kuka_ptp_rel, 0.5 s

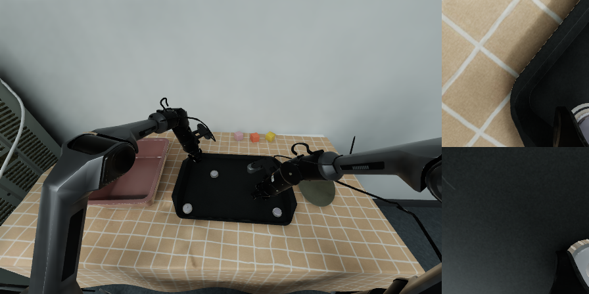R joints 26 103 -47 0 20 0, 310 -145 16, 28 14 -95, 45 -89 0, 29. L joints -16 132 -108 -10 60 42, 468 109 37, 12 -20 -97, -84 -54 1, 28. Camera -2 13 534, 73 -1 -68, -1 -100 0

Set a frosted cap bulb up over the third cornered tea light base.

R: PTP_REL {A1 0.67, A2 -5.85, A3 -1.53, A4 -0.60, A5 8.10, A6 4.18}
R: GRIP(23.1)
L: PTP_REL {A1 -0.07, A2 0.82, A3 1.52, A4 -0.30, A5 -2.35, A6 0.55}
L: GRIP(17.1)
